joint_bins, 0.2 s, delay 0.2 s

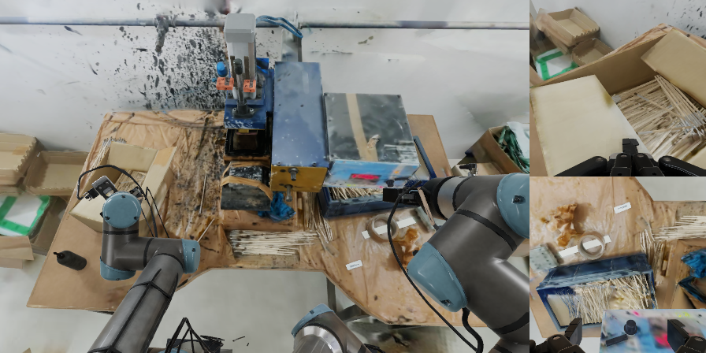R joints 45 -126 110 -94 -69 -41, 376 -287 418, 48 2 -88, 0 100 2, 87. L joints 89 -97 138 -158 -62 -221, 446 483 170, 42 46 -78, 74 -67 0, 1. Camera 77 16 996, 50 2 -87, 4 -100 0

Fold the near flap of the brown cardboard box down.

128 128 128 128 128 128 254 134 99 140 126 102 168 1
